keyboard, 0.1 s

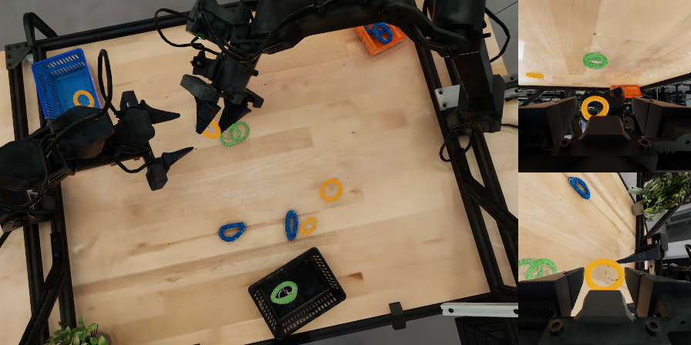R -97 614 182, -44 49 -75, -54 -81 -21, 49. L -158 622 175, 80 50 34, -39 0 92, 66. Camera 714, -1 99 16, 100 1 0

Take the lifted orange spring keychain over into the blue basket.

R> a1 f1 x41 L> d11 r1 w2 i1 l2
